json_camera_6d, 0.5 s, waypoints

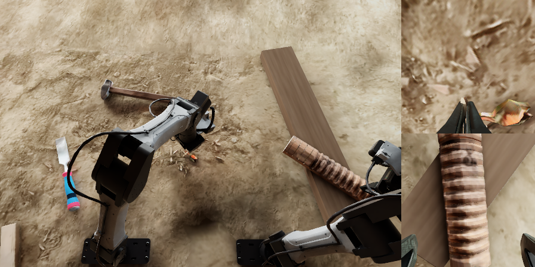R 476 116 687, -27 15 95, 67 -69 30, 96. L -44 40 893, -1 41 91, 65 70 -30, 5. Camera 853, 0 -40 -92
{"right": {"position": [0.476, 0.116, 0.687], "rotation": [-0.696, -0.713, -0.087, 0.665, -0.685, 0.296], "gripper": 0.096}, "left": {"position": [-0.044, 0.040, 0.893], "rotation": [0.763, -0.586, 0.275, 0.647, 0.699, -0.304], "gripper": 0.005}}

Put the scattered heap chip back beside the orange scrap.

{"right": {"position": [0.476, 0.115, 0.687], "rotation": [-0.695, -0.713, -0.088, 0.665, -0.685, 0.296], "gripper": 0.097}, "left": {"position": [-0.043, 0.037, 0.892], "rotation": [0.763, -0.589, 0.268, 0.647, 0.700, -0.302], "gripper": 0.003}}
